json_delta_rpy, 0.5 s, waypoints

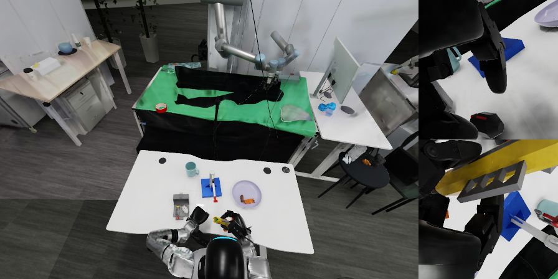R 219 -22 149, 3 91 -42, 99 2 11, 27, tips -9 67 131, -8 103 129, -48 45 62. L 247 100 56, 21 14 -97, -63 78 -2, 42, tips 4 -62 133, 4 -110 132, -40 -46 63. Camera -86 56 1163, 66 2 -75, 5 -100 2

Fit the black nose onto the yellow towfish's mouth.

{"right": {"position": {"x": 0.3, "y": -0.2, "z": 0.0}, "grip": 0.00, "thumb": {"thumb_x": 0.0, "thumb_y": 0.2, "thumb_z": -0.1}, "index": {"index_x": -0.1, "index_y": 0.3, "index_z": 0.1}}, "left": {"position": {"x": 16.0, "y": 17.5, "z": -40.3}, "rotation": {"roll": 5.5, "pitch": -4.1, "yaw": 5.8}, "grip": 0.48, "index": {"index_x": 0.2, "index_y": 0.8, "index_z": -0.1}}}
